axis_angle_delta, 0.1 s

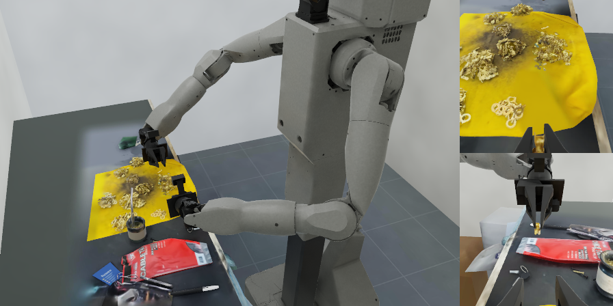R 546 -251 171, 2 100 -1, 100 -2 0, 23. L 548 -61 146, -4 -91 -41, -100 4 0, 9. Base. Camera 862 1073 1138, -34 -75 -57, -91 42 0

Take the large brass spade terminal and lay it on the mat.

right gripper: 2.3
left position: 0.4 -0.1 -1.0; rotation: 1.00 -0.08 -0.01 8.0; gripper: 0.0
base: 0.0 0.0 0.0
